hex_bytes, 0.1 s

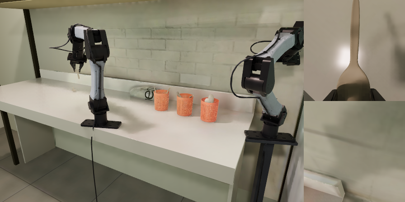R 606 172 1048, 15 53 83, 98 1 -19, 98. L -441 239 1256, -25 90 35, 96 19 21, 25. Camera 478, 0 33 94, 100 1 0

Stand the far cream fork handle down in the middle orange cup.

80080080080080080000080D80980080D80281AFFF
